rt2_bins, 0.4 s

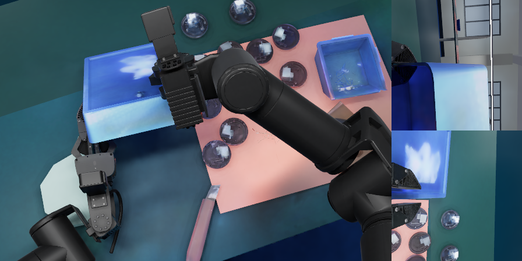R 525 64 171, 56 12 -82, 30 -95 7, 22. L 450 243 111, 98 19 4, 19 -98 -7, 3. Camera 148 18 1046, 26 0 -97, 1 -100 0

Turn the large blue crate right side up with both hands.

0 128 129 129 128 128 128 185 128 128 128 128 128 128 255
